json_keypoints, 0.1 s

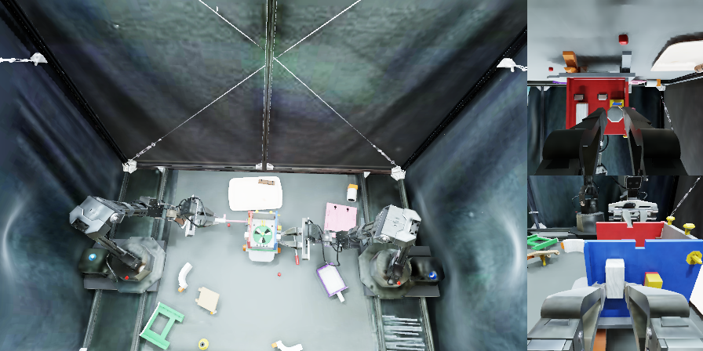R 94 -66 103, 4 98 -18, 100 -4 0, 18. L 161 177 99, -3 -94 -34, 100 -3 0, 15. Camera -212 12 1254, 44 -1 -90, 2 -100 2
{"right": {"points": [89.5, -183.9, 124.9, 75.1, -65.2, 103.5, 112.9, -66.6, 103.5]}, "left": {"points": [163.9, 289.4, 140.0, 178.1, 176.3, 98.7, 143.5, 177.3, 98.6]}}

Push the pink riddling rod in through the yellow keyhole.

{"right": {"points": [89.5, -184.0, 124.9, 84.2, -65.6, 103.6, 104.2, -66.4, 103.6]}, "left": {"points": [162.3, 289.4, 139.8, 169.4, 176.6, 98.2, 149.4, 177.1, 98.3]}}
